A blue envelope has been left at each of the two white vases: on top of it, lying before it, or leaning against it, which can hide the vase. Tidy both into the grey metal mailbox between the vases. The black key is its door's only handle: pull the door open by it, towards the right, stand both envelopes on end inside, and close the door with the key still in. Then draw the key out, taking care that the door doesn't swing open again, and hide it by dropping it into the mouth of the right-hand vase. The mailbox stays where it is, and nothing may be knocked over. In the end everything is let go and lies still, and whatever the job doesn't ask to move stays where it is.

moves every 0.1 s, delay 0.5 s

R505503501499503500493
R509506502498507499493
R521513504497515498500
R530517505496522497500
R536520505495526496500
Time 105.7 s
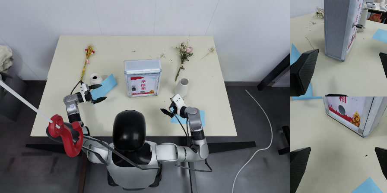C562 R530724358433549556567507574082e565712291 L447715372590511542542494410082e423714311

R540520506494527495500
R542522505494528494500
R543523504494529494500
R544525502493529495500
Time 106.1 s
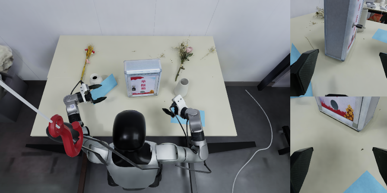C562 R534728358440551561574509566075e565713290 L447715372590511542542494410082e423714311

R545524502493529495500
R543522501494528495500
R541521500494527495500
R532516499495520495500
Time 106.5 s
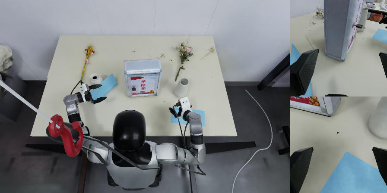C562 R547735361465558573592508538075e562717287 L447715372590511542542494410082e423714311

R523511499496514496500
R512505499498508497500
R505502500499504499500
hold
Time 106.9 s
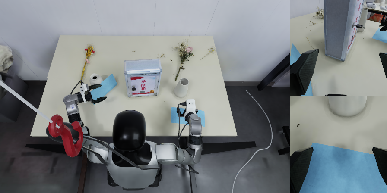C562 R561744362494565575600505504075e559722288 L447715372590511542542494410082e423714311

hold
hold
hold
R501503505
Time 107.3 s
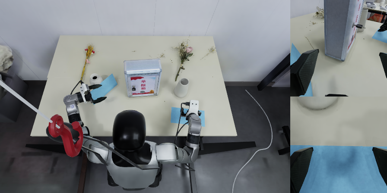C562 R568748361508568572599501488075e556724290 L447715372590511542542494410082e423714311

R502507510
R502513516
R503516518
R503516513
R502515507
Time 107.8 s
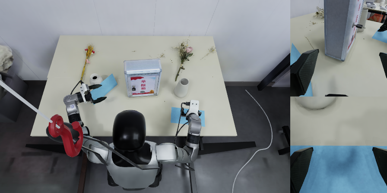C562 R569748361509569572599501487075e556724291 L447715372590511542542494410082e423714311

R500510501
R497507498
R495506488
R494505480
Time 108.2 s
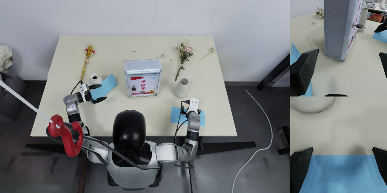C562 R570752366509569572599501486075e556724293 L447715372590511542542494410082e423714311

R492506473498498501500
R492506472498498502500
R491505472498497502500
R491505471498496502500
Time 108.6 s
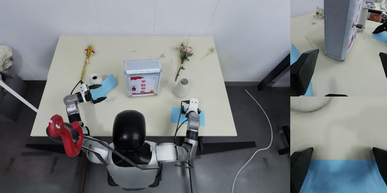C562 R571754367510567573599500486075e555724293 L447715372590511542542494410082e423714311

R491506470497495502500
R491506471497495502500
R492506471498494502500
R492505471498493502500
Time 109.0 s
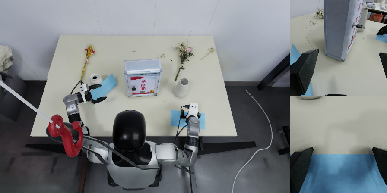C562 R570754360510566574599498488075e555726285 L447715372590511542542494410082e423714311

R493505470498493502500
R494506470498492502500
R496504478498494502500
R497503486497496501500
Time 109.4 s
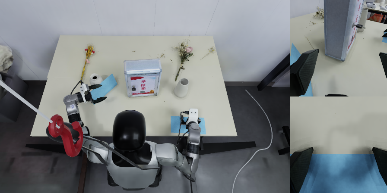C562 R568754351506566575600498494075e555725276 L447715372590511542542494410082e423714311

R498496495497499501500
R499488500
R499481501
R498476501
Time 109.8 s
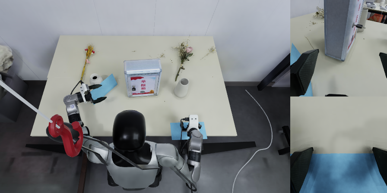C562 R566754343498566575600499503075e555722268 L447715372590511542542494410082e423714311

R498485498
R499493498
R499499498
hold
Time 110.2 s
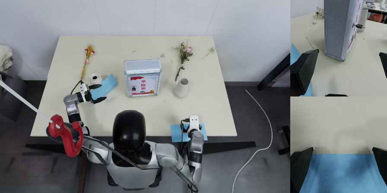C562 R566752341497568573600500505075e556720267 L447715372590511542542494410082e423714311

hold
hold
hold
hold
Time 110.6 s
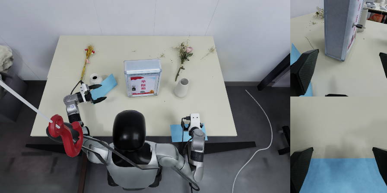C562 R566747342497568573600500504075e558719268 L447715372590511542542494410082e423714311

hold
hold
hold
R502499496501500504460
R503497493502501509460
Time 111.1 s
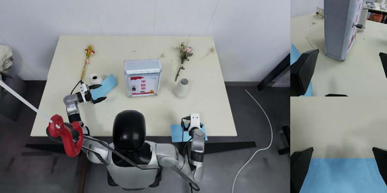C562 R566747342496568573600500504075e558719268 L447715372590511542542494410082e423714311

R506492485507503519473
R509488477511506527492
R509484469514508531500
R507481465515510532500
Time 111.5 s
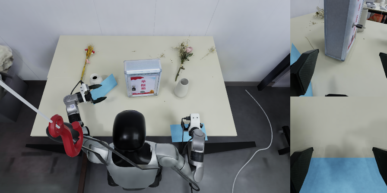C562 R566747341496568573600501505068e557719267 L447715372590511542542494410082e423714311

R503483461515513533500
R500486459514515533500
R497492461512516532500
R495496465511516531500
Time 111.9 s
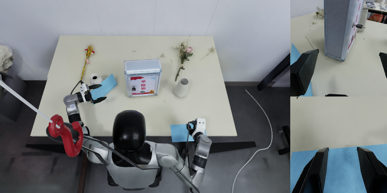C562 R567745335484561578597524501034e555718262 L447715372590511542542494410082e423714311

R494503471510516531500
R494509474510517532500
R493515482511516532500
R492519487512516533500
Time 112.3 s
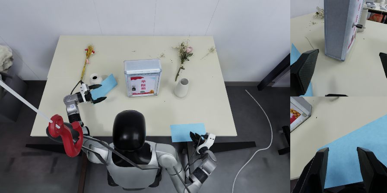C562 R568741321478539589579561493034e547718253 L447715372590511542542494410082e423714311

R489524495512515534500
R488527499512515534500
R489523501509511527500
R490518501506508520500
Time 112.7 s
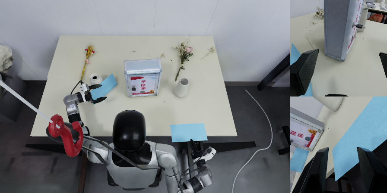C562 R566742311486521597550586488034e538720250 L447715372590511542542494410082e423714311

R493509500503503511500
R495504499502501506500
R497502499
R497501500
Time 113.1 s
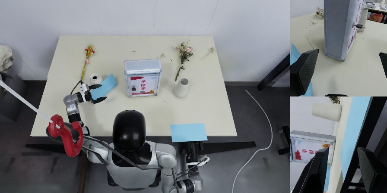C562 R563750310499505600512599496034e532725252 L447715372590511542542494410082e423714311

R497501500
R497501500
R498501500
hold
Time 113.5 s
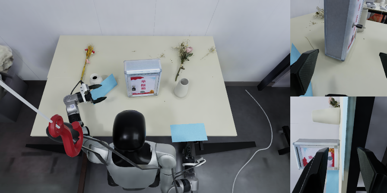C562 R562753310504501600500600499034e531726254 L447715372590511542542494410082e423714311

hold
hold
hold
R500501504
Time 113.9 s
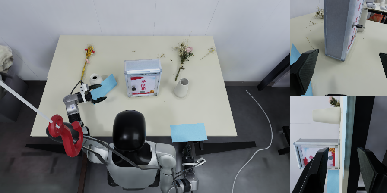C562 R561753310503501600499600499034e531726254 L447715372590511542542494410082e423714311

R501502509
R501502519499500499500
R502500526
R502499524
R503498519
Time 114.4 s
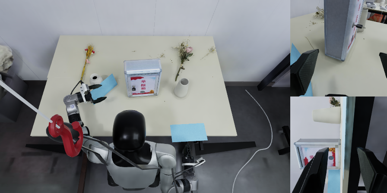C562 R561753310503501600499600499034e531727254 L447715372590511542542494410082e423714311

R502499510
R501498505
R500498502
R500498502
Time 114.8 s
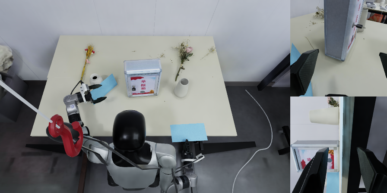C562 R561755317503502600499600498034e530729257 L447715372590511542542494410082e423714311

R500497502
R500498502
R500498502
R500499502
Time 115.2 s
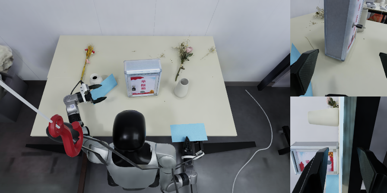C562 R562755320504502600499600498034e530730259 L447715372590511542542494410082e423714311

hold
hold
hold
hold
R500500500500500500466 L500500500500500500460
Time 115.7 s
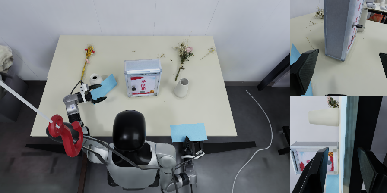C562 R562754320503502600499600498034e530730259 L447715372590511542542494410082e423714311

R500500500500500500466 L500500500500500500460
R500500500500500500481 L500500500500500500473
L500500500500500500492
hold
hold
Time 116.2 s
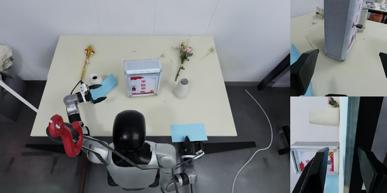C562 R562754320503502600500600498027e530730259 L447715372590511542542494410074e423714311

hold
hold
hold
hold
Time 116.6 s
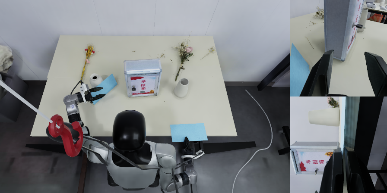C562 R562754320503502600500600498001e530730259 L447715372590511542542494410040e423714311

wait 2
R500497500
R500493501
R498482504502498498499
R496474506502497496499
R487469509506491489499
R478466512509485484499 Le495495497
R468469514512479480499 Le494494497
R461472515514477479499
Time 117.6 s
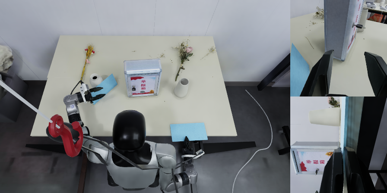C562 R561753321503501600500600499002e530730259 L447715372590511542542494410040e423714311

R459476515515476480499
R459478516516476480499
R459481516517476480499
R459483514518476480499
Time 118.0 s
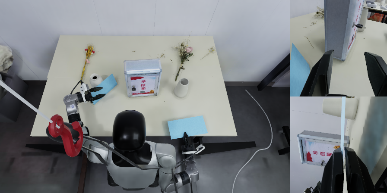C562 R556741324490492599512599509002e530730259 L447715372590511542542495410040e422714311

R458485515520476481499 L506501496500502501500
R457487516521477482499 L512502491501505503500
R457490519522477482499 L525503482501511505500e493499491
R457492519522478481499 L535504475502516506500e493499490
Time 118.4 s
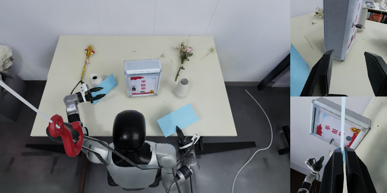C562 R543732330460479589528590534002e534730260 L447715372590511541542494409040e422713311

R458494519522478481499 L542505468501519506500
R458495517523479481499 L545506466501521505500
R459496516524479481499e515496540 L543505465501520506500
R459496516524480481499e514492542 L542505464501519506500
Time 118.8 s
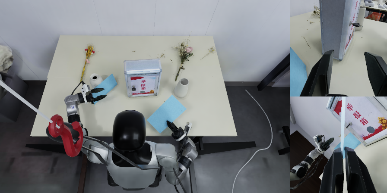C562 R529725335432470567532570563002e539732268 L449716370592513538539495408040e421714309

R462497514523481482499 L542507467500516506500
R465497514522483483499 L541507471500513504500
R476500510517488485499 L539509481499508503500
R484502507513492488499e508488522 L537510489500504502500e508505506
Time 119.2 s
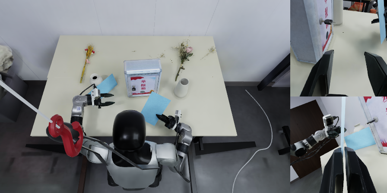C562 R515721342412471538524541588002e542733282 L463718360597519517518499402040e419714306

R492503503507496493499e511490510 L529509496
R496500502504498497499 L520505499
R497497501 L511501500
R498497502 L505500501
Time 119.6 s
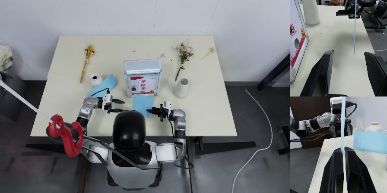C562 R502718347402483510508511599002e545731296 L477720349597524499499499400040e420716306

R499497502 L502499501
R499497502 L501499501
R499497502 L501498501
R500499501 L501498502
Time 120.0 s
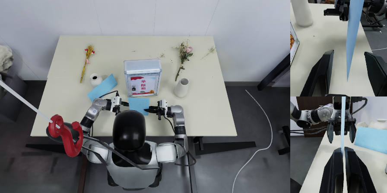C562 R500720347401490504504504600002e548728300 L487723347597526497497498400040e423717308

R500500501 L500499502
L500499501
hold
hold
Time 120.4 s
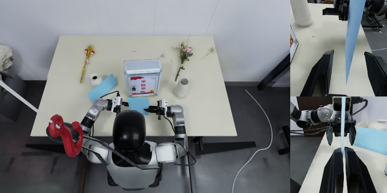C562 R499719348401490504503503600002e548728300 L487724347597526497497498400040e423717308

hold
hold
L500500500500500500460
L500500500500500500460
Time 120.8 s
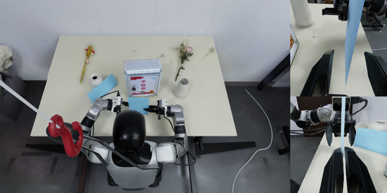C562 R499719348401490504503502600002e548728301 L487723347596526497497499400040e423717308

L500500500500500500475
hold
hold
hold
hold
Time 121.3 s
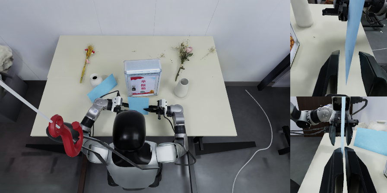C562 R499719348401490504503502600002e548728301 L487723347596526497497499400015e423717308

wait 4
R500500500500500500531
R500500500500500500531
R500500499500499500522
hold
hold
hold
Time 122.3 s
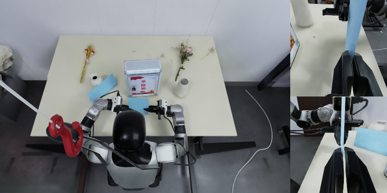C562 R499719348401490503503502600006e548728301 L487723347596526497497499400001e423717308

hold
L496499500
L493498500
R500500501502502499500 L480496502500498500499
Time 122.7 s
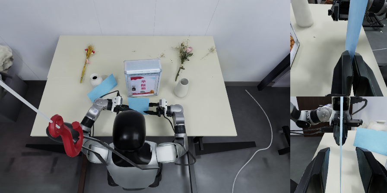C562 R499719348401490503503502600031e548728301 L487723347596526497497499400001e423717308

R500500503504504497500 L468494504499496499499
R499501507511509491500e511495494 L463497507499488498499
R498501510517514487500e513495491 L464499510499481497499
R496501511523517483500 L468504512499474497499
R495500512526519482500 L471504514501470497499
R497500513527521480500 L472505515501468498499
R497500514527521480500 L471505515501467499499
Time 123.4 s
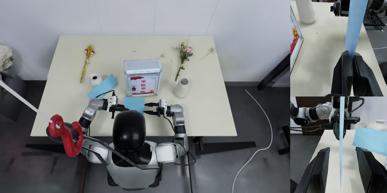C562 R499719349400493506506499600031e548727300 L480723348596527501501499400001e420716305

R497499514527521479500 L472505514500467500499
R497499515527521479500 L473505512500468500499
R495500516526521478500 L479503509501476500499
R492501517525522478500 L484502506500484500499
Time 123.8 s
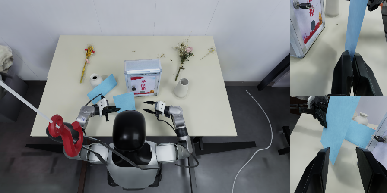C562 R498720353404509527523471593031e552726297 L469727351592525530532496405001e416716293

R489500518524522478500 L491501503500492500499
R488499518524523478500 L496502500499496500499
R489499518524523477500 L498502499
R490499518524523477500 L499502498
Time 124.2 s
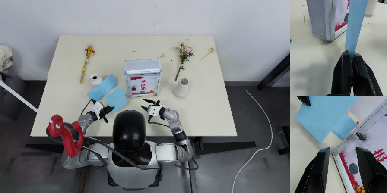C562 R497721358418519554532437571031e552727294 L459729356573525563566496425001e416718282

R490499517524523477500 L499503498
R491501516523523477500 L499503498
R493500512519518482500 L499502499
R496499508515513486500
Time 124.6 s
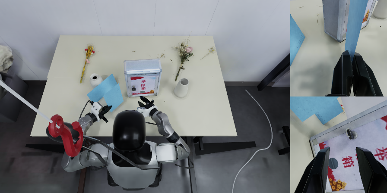C562 R493722365440520577526413542031e547729297 L456729357566525571573497432001e416718280

R499498504508507493500
R499496501505503497500
R499495499
R498495499
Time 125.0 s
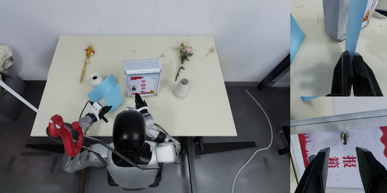C562 R488722371465509593508401512031e537732302 L456729357566525571574496432001e416718279

R499495499
R499496499
R499497499
R499498499
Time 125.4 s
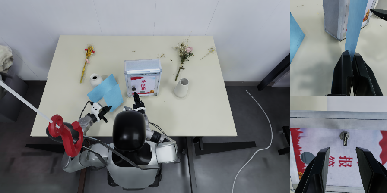C562 R488722373473504596499400504031e533732303 L456730357566525571574496433001e416718279

hold
hold
hold
hold
